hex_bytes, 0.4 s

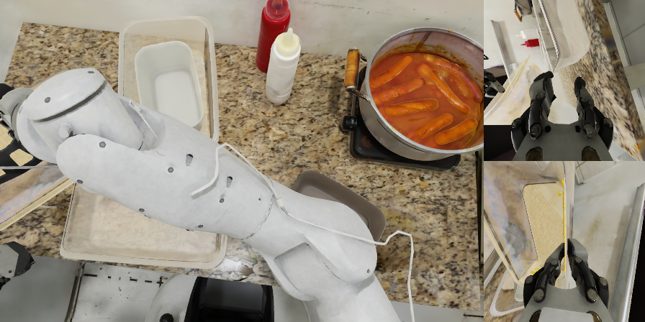R -329 463 180, -77 58 27, -34 -73 59, 4. L -392 662 -13, 73 38 57, -32 92 -21, 37. Camera 771, 0 97 24, 100 0 0

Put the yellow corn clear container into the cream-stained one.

7826AC5D99EE6BBAD0FFF800800800800800800AF0
